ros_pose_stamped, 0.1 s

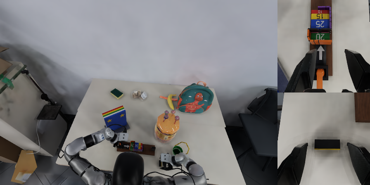R 179 -192 16, -1 63 -78, 100 0 -1, 56. L 244 55 122, -3 -59 -80, -100 3 1, 40. Camera -78 -38 1030, 64 3 -77, 8 -100 3
right_pose: {position: {x: 0.1791, y: -0.1924, z: 0.0161}, orientation: {x: -0.668, y: -0.665, z: -0.232, w: 0.241}}
right_gripper: {position: 0.0565}
left_pose: {position: {x: 0.2436, y: 0.0551, z: 0.1218}, orientation: {x: 0.661, y: -0.682, z: 0.215, w: 0.227}}
left_gripper: {position: 0.0403}

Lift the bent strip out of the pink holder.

right_pose: {position: {x: 0.1800, y: -0.2075, z: 0.0410}, orientation: {x: -0.680, y: -0.670, z: -0.208, w: 0.213}}
right_gripper: {position: 0.0572}
left_pose: {position: {x: 0.2437, y: 0.0487, z: 0.1284}, orientation: {x: 0.599, y: -0.753, z: 0.194, w: 0.193}}
left_gripper: {position: 0.0402}
